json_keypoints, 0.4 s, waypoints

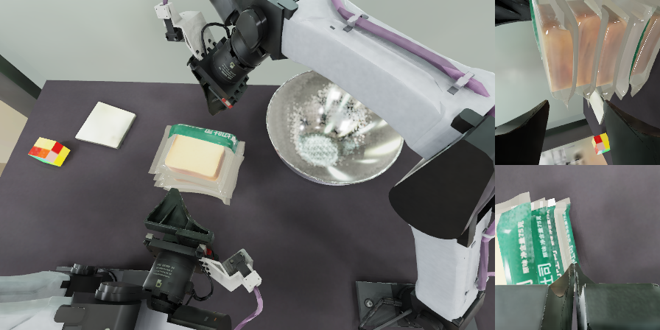R 342 95 165, 3 66 -75, 91 -32 -25, 0. L 147 132 152, 93 -18 -32, -32 3 -95, 55. Camera 54 1 555, 39 4 -92, 4 -100 -3
{"right": {"points": [337.8, 15.4, 254.6, 332.4, 98.2, 167.3, 350.7, 91.7, 162.3]}, "left": {"points": [35.5, 153.8, 190.5, 135.0, 133.5, 116.3, 159.2, 131.4, 187.6]}}

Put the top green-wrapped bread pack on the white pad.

{"right": {"points": [338.5, 24.9, 252.3, 329.0, 110.6, 168.2, 347.6, 105.2, 163.1]}, "left": {"points": [33.7, 150.0, 190.0, 138.8, 131.1, 123.9, 156.9, 126.4, 195.9]}}
